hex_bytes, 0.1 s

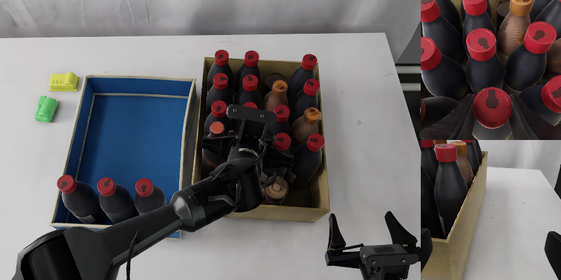R 290 699 190, -4 26 97, 100 -2 5, 100. L 82 663 341, 16 71 69, 97 2 -24, 31. Camera 865, 1 89 46, 100 -1 0

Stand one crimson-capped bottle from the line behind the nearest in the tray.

8008008008008008000008057F37FF800800800FFF
